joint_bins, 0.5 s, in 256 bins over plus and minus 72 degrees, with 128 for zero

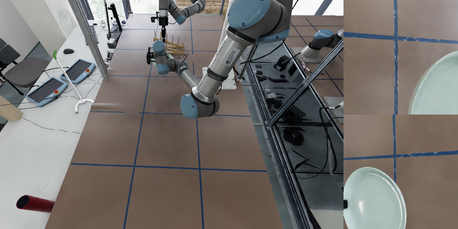R joints 49 -66 107 -66 134 72, 472 -177 237, 0 47 -88, -1 -88 -47, 32. L joints -39 -127 -89 -124 -126 -77, 474 50 155, 0 -47 -88, 0 -88 47, 4. Camera 369 1106 1013, 2 -57 -82, -100 -3 0

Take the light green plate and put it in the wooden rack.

127 128 126 130 127 129 94 128 128 128 128 128 128 0
